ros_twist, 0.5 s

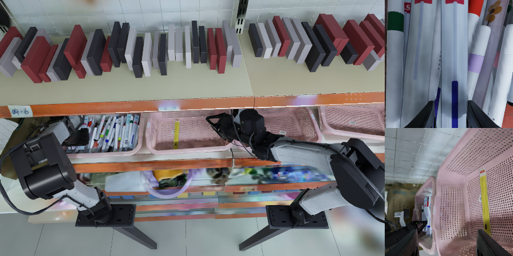R 304 -42 167, 59 73 -34, -2 -41 -91, 47. L 292 508 50, 36 20 -91, 17 -97 -15, 27. Camera -178 20 867, 55 1 -84, 1 -100 -1

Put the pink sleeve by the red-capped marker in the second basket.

right_twist: {linear: {x: 0.000, y: 0.000, z: 0.000}, angular: {x: 0.00, y: 0.00, z: 0.00}}
right_gripper: {position: 0.046}
left_twist: {linear: {x: 0.000, y: 0.000, z: 0.000}, angular: {x: 0.00, y: 0.00, z: 0.01}}
left_gripper: {position: 0.000}
